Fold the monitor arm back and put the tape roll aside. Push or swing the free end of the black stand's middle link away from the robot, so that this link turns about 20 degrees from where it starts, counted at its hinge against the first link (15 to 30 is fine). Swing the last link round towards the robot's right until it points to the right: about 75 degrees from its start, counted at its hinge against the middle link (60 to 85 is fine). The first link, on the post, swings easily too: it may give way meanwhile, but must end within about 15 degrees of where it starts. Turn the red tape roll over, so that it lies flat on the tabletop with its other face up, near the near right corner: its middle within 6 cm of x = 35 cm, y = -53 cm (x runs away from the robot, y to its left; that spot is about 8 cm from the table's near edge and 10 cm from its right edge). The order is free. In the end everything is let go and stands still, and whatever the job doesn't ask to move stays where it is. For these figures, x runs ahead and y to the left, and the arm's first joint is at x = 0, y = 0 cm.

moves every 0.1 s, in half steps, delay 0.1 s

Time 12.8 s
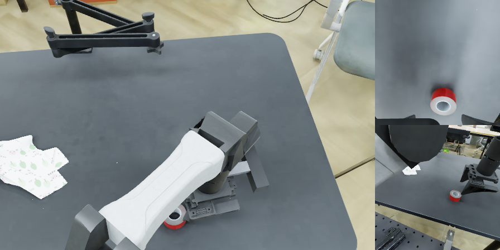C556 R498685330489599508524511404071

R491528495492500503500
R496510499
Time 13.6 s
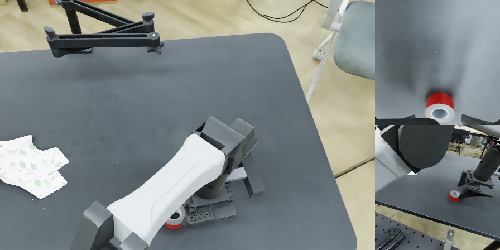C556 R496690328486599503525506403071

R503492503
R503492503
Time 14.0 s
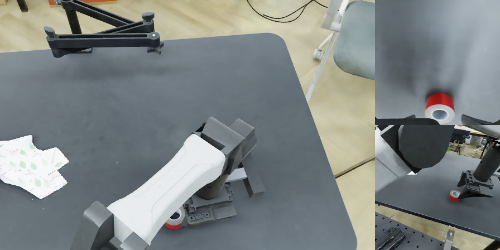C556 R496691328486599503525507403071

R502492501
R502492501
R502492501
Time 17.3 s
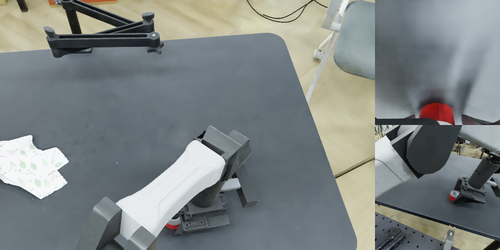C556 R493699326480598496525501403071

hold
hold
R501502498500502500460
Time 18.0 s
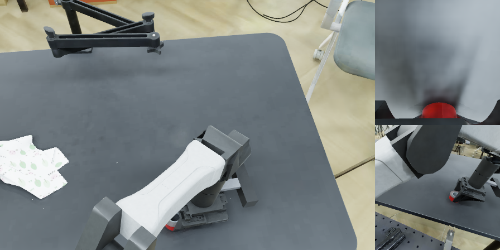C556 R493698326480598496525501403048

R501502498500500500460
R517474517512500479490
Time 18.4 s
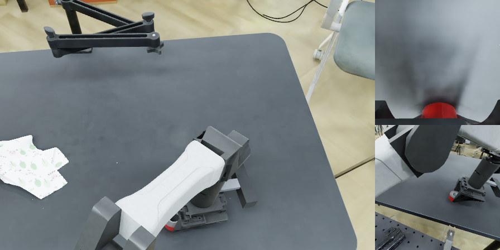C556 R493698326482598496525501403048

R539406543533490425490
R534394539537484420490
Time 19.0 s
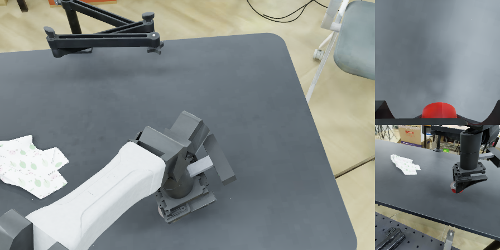C556 R492684326525596516540505408048

R541432520543468427490
R539434522544468431490
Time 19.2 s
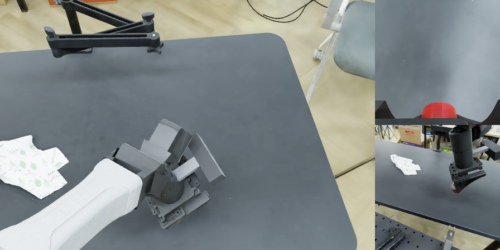C556 R493683325537590525547505412048

R536436523545468434490
R533440526546468436490
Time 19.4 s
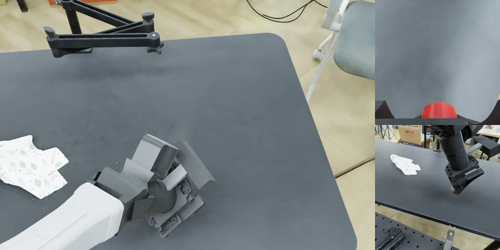C556 R493682322546582534555504417048

R529444524547470439490
R527448524548470443490
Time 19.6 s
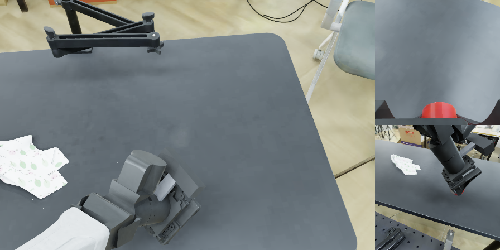C556 R494683321552573544562503422048

R525448525548472448490
R522450526549474452490
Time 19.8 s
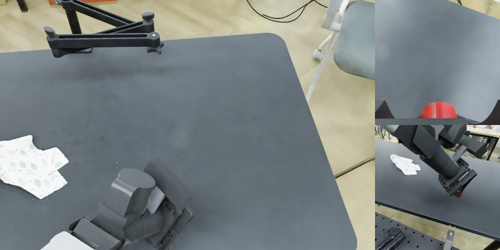C556 R493685320555565553568502427048

R523450524548476454490
R521450523549478457490
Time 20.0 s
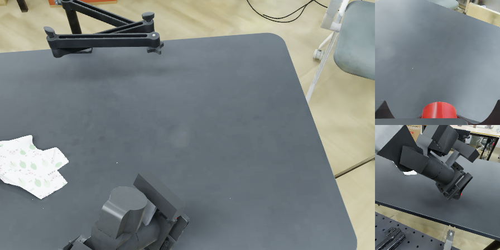C556 R493687319556556561572502431048

R519452522548480459490
R517460524545482462490
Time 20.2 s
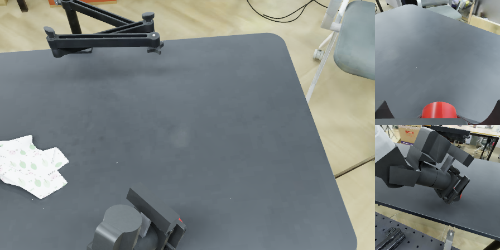C556 R493687318557547567576502435048

R512470520542482465490
R508480514536486469490
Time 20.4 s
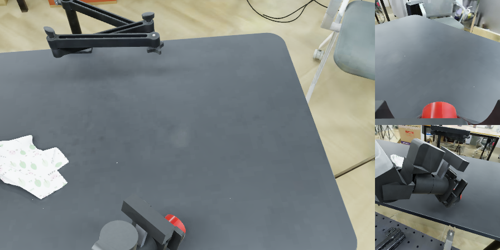C556 R493689318557539573578502438048

R507484509532488472490
R507490509526492478490
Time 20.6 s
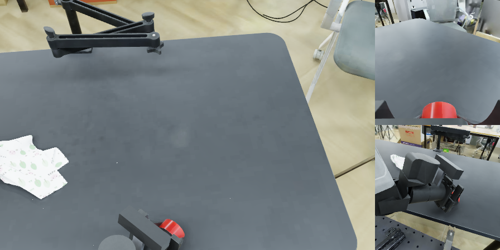C556 R493693317556533576580502440048

R511496511522494483490
R509496510516496487490
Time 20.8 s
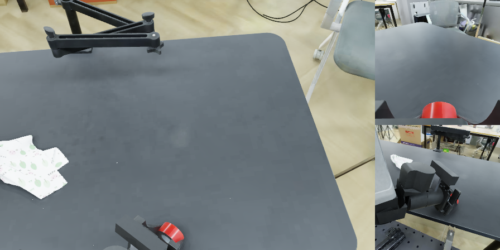C556 R493695317556528578581502442048

R506500507509498493490
hold
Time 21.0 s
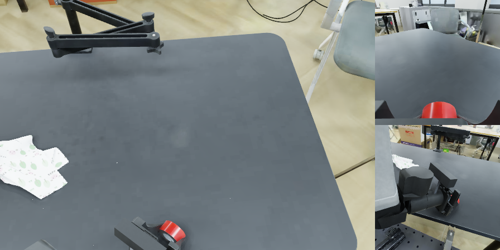C556 R494695318556522580582502442048

hold
hold
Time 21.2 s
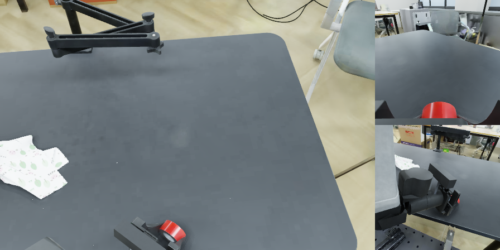C556 R494695318556521580582502442048

hold
R501502498501498498525
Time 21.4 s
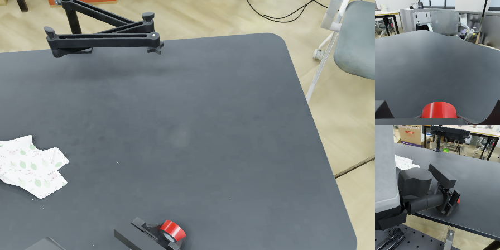C556 R494695318556521580582502442048

R501502498499498497525
R501500498498500499524
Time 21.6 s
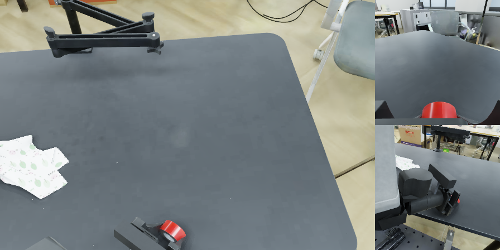C556 R494695318556521580582501443057

R502496501501500498507
R502494501
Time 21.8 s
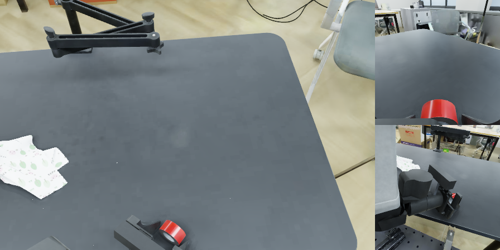C556 R494696318556522580582501443071

R501494503
R501494503
R498506495491500507500
R492518488479500515500
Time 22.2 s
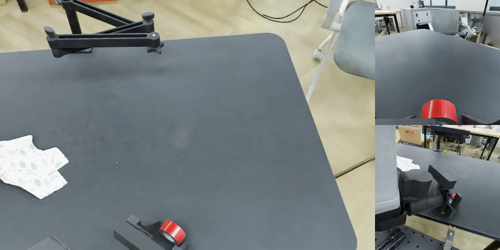C556 R494696318555522580582501443071

R490518487470500523500
R492518488466500526500
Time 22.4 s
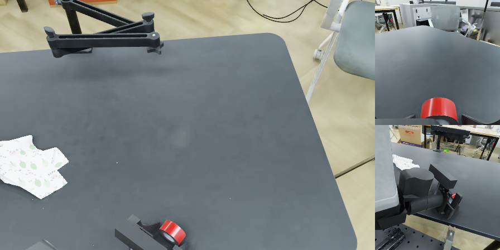C556 R493696317555526579582501443071

R492524488461500528500
R488534482458500531500
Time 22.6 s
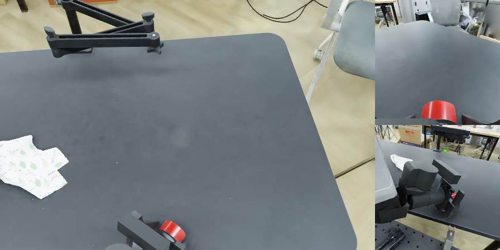C556 R493694317554533578582501443071

R483542476452500535500
R480542473449500536500
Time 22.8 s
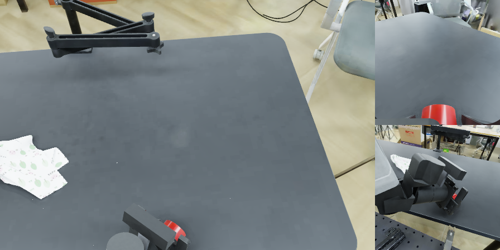C556 R493694317552542575582501443071

R479536472447500537500
R477530470447500537500
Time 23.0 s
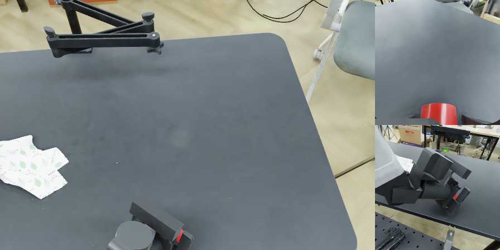C556 R493696317548553570582501443071

R474526466446500539500
R473524464444500540500
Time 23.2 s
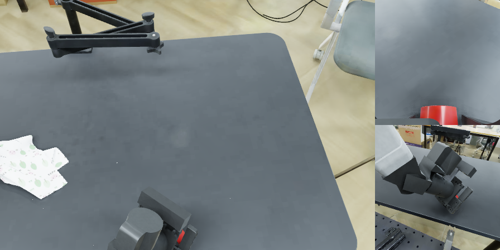C556 R493697317543564564582502443071

R471524463441500541500
R470530461438500544500
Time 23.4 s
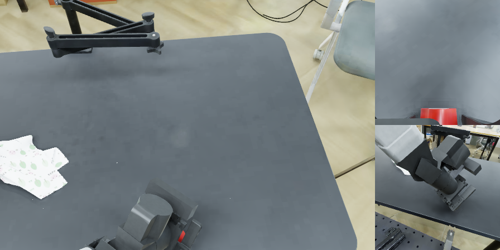C556 R493696317538573557582502443071

R465536452432500547500
R462532449430500548500
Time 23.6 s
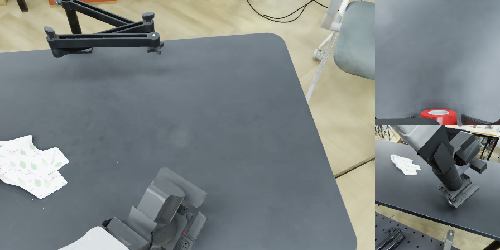C556 R493696317532582548582502442071

R462524449430500548500
R463516451432500549500
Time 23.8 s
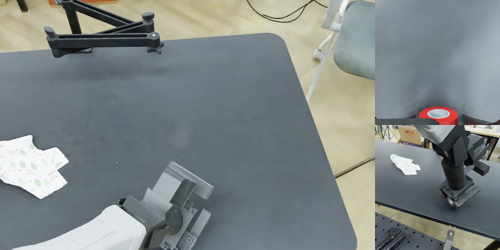C556 R493698317523591535581502442071

R466510455432500547500
R468506455435500546500
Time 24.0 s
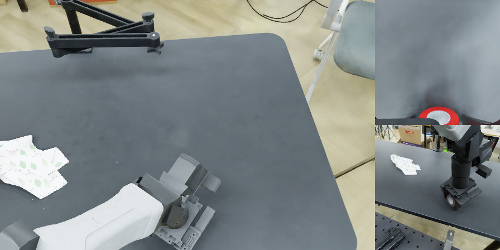C556 R493699317513597522581502442071

R467502457436500544500
R469500458438500543500
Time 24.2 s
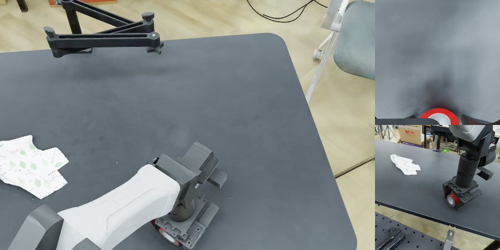C556 R493699317504599510581502441071

R476496467448500535500
R483492476456500530500
